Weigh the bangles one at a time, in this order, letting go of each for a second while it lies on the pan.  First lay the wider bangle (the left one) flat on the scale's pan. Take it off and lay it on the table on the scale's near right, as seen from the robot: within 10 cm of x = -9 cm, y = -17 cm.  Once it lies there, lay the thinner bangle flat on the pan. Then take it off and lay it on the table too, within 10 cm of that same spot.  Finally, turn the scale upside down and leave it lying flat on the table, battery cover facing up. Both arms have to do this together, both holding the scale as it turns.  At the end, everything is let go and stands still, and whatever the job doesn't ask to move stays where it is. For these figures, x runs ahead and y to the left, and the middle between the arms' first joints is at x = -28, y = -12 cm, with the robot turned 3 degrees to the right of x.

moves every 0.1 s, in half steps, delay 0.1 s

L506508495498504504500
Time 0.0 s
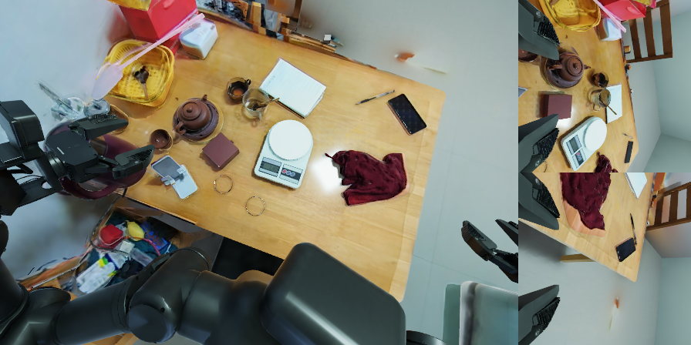C577 R646644258494559580600504505082e614643154 L431609305553559561575500434083e386608205

L513518491495510507500
L529538479491520517500e501464477
L539556469488528522500e501454477
L543568461483532526500
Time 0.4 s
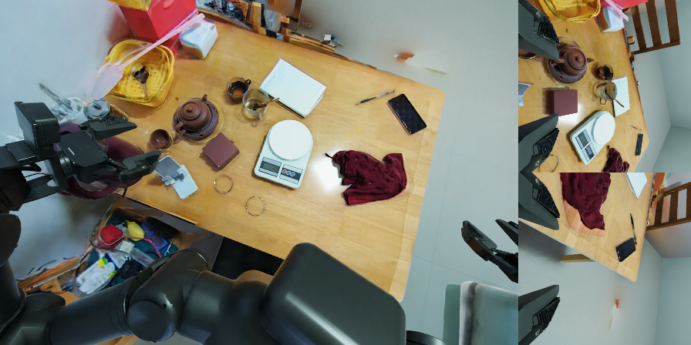C577 R646644258494559580600504505082e614643154 L435614302555565553568503427083e386605204

L545570461485534528500
L550570460485536528500
L550568460485534528500
L554576455485534528500
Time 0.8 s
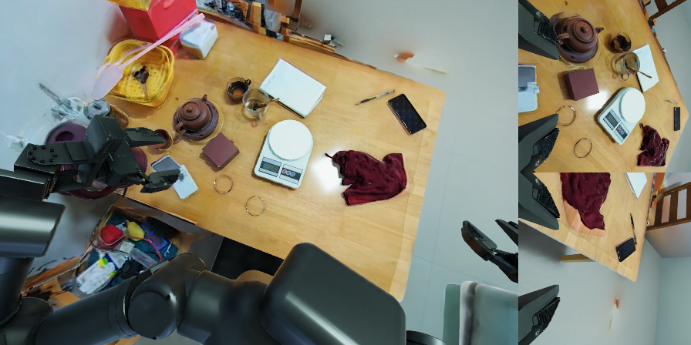C577 R646644258494559580600504505082e614643154 L445629293550581531545506411083e384597207

L560584450483536529500
L554584453482536528500
L548580458483536526500e495464592
L538572468488524519500e499474569
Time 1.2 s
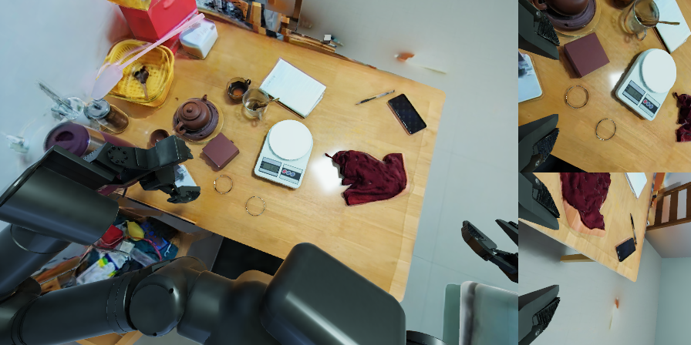C577 R646644258494559580600504505082e614643154 L455643285540591513524503403083e383592218

L529564473492516512500
L519552480496508504500
L515544484
L506526489
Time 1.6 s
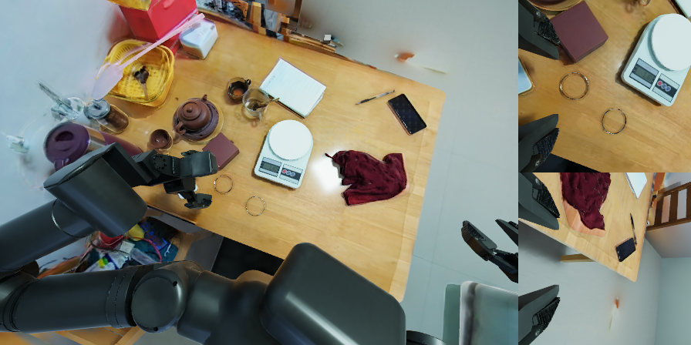C577 R646644258494559580600504505082e614643154 L460654282534594506515501401083e383589227

L503510492
hold
hold
hold
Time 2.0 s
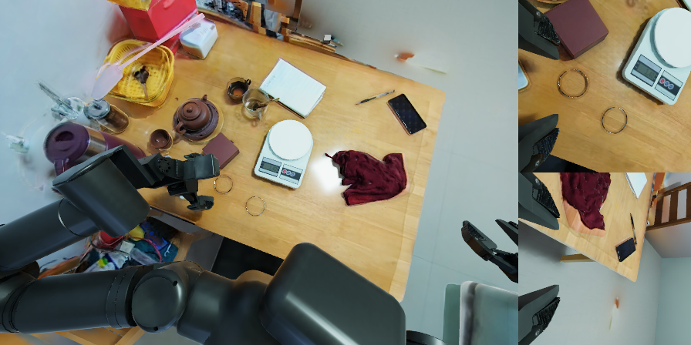C577 R646644258494559580600504505082e614643154 L461656280534594505515500401083e383590228

hold
L504504496500498500491
L507508493500496500491
L518516481500494500468
L525524474500490500471
L525530474500492500460
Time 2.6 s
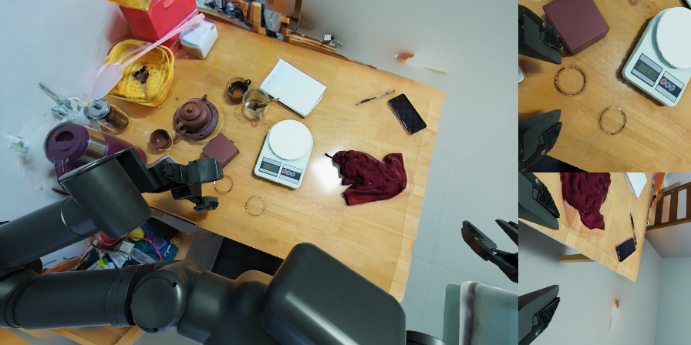C577 R646644258494559580600504505082e614643154 L464660277533594508521501402058e383590230

L519532480500492500472e502490517
L512532486497496500483e501486507
L503528492497500500493
L499516499
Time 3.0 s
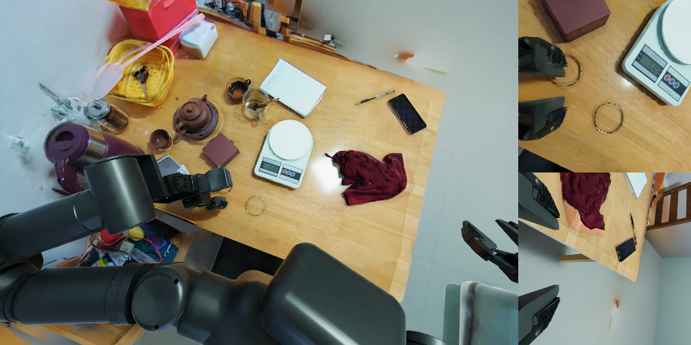C577 R646644258494559580600504505082e614643154 L467666275533594509523501403031e383590232

L499508496
hold
hold
hold
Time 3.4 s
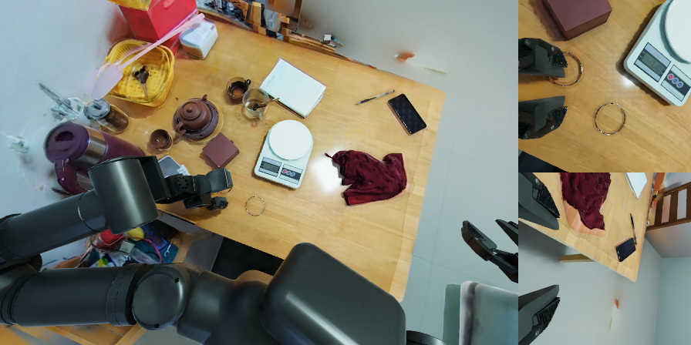C577 R646644258494559580600504505082e614643154 L466667275533594508523500403031e383589232

hold
L499510501
L497520503
L499520499
L499516496
L500510497499500501470
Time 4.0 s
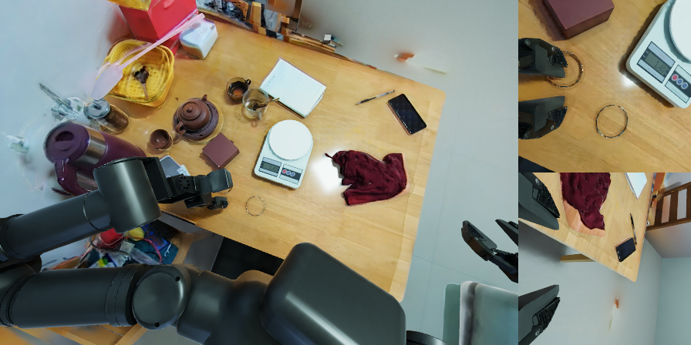C577 R646644258494559580600504505082e614643154 L466670275533594509523501403031e383589232

L500506497499500501469
L501502499499500499478
L499496501500500500495
L500500500
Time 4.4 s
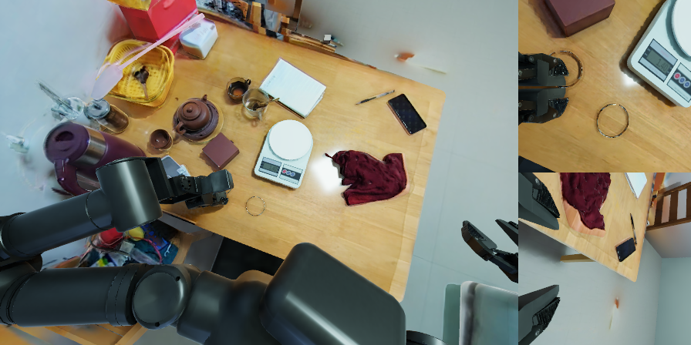C577 R646644258494559580600504505082e614643154 L466670275533594508523500403004e383590232

hold
hold
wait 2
L500486500
L500474500
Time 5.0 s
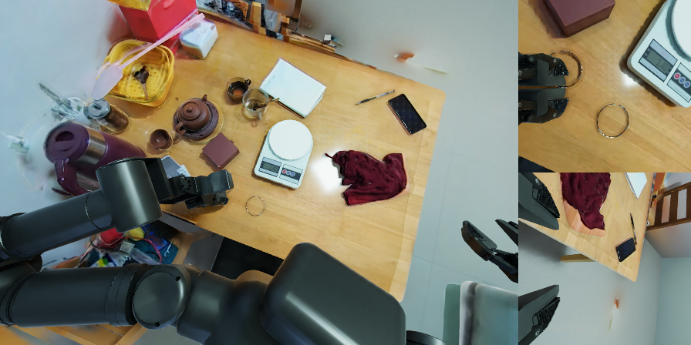C577 R646644258494559580600504505082e614643154 L466670274533594508524500403004e383589232

L501444507
L502422509
L524424526
L542438537
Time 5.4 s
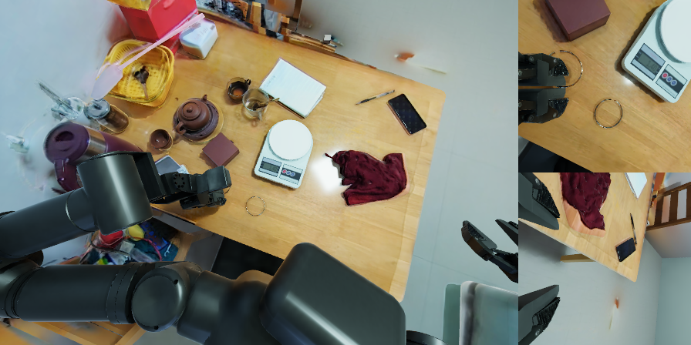C577 R646644258494559580600504505082e614643154 L467658275532594508524500403004e385590240

L572464548
L591486557
L605498555496504498497
L605502555493502498497
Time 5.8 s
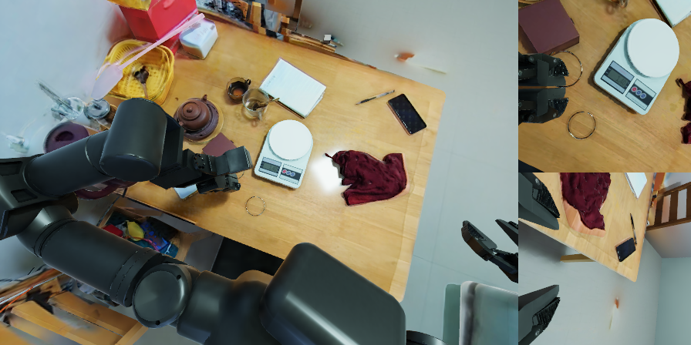C577 R646644258494559580600504505082e614643154 L481653286533594511524502403003e394593263

L604502557
L602500561
L602500561
L601498562
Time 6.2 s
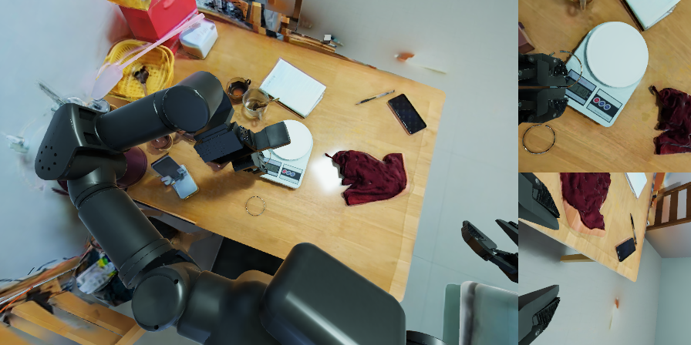C577 R646644258494559580600504505082e614643154 L504653299533594508524499403003e416597286

L605500567e598474554
L609504568e601468545
L570512550
L534522523
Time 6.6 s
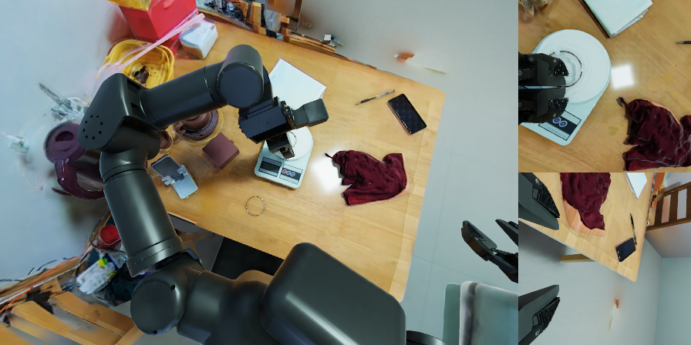C577 R646644258494559580600504505082e614643154 L523655311533594508524500403003e432594295

L511526506
L506520500e496486498
L504514499e490474495
L496508504
